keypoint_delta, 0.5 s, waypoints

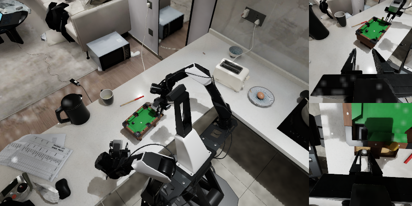R 34 1063 697, -23 94 -25, -74 0 68, 16. L -169 965 427, 5 41 91, 100 -1 -5, 42. Camera 1154, 0 81 58, 100 0 0

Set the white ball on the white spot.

R500447498494500505507500493 L500500500496500500505500500
